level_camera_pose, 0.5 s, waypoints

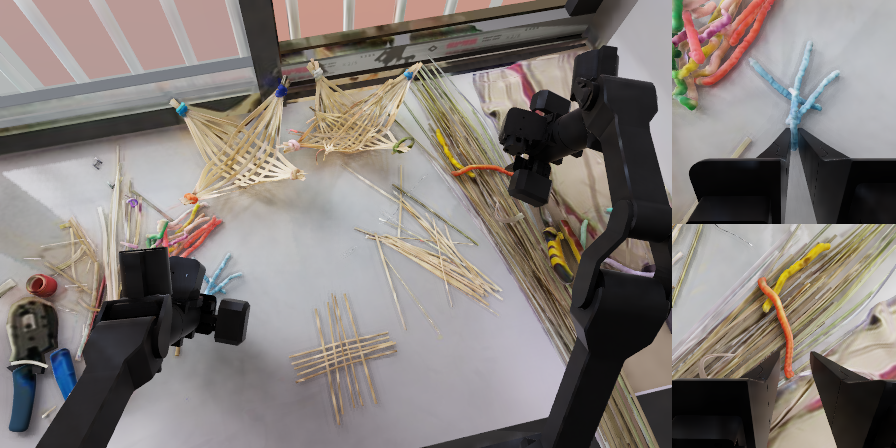R 310 695 420, -25 94 24, 32 -15 93, 27. L -217 734 174, 7 91 41, 99 0 -17, 5. Camera 753, 0 92 39, 100 0 0
R577674355475594524532485593027 L446684293507591541599500483005

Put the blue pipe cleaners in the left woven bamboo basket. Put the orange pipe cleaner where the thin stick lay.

R576683356474594521528486595028 L446676292507591541599500483000
